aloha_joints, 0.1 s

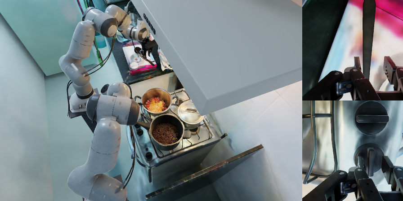R joints 48 43 20 -113 -64 140 30, 268 180 3, 37 -8 -93, -93 0 -37, 28. L joints 20 36 8 -107 -20 140 -65, 566 628 73, 4 -13 -99, -94 -33 0, 36. Camera 172 -550 1223, 19 52 -83, 94 -35 -1
[0.354, 0.630, 0.142, -1.867, -0.353, 2.444, -1.141, 0.41, 0.839, 0.744, 0.354, -1.966, -1.119, 2.448, 0.525, 0.32]

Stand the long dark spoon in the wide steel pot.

[0.356, 0.631, 0.141, -1.867, -0.354, 2.444, -1.140, 0.40, 0.835, 0.698, 0.372, -1.995, -1.092, 2.431, 0.513, 0.32]
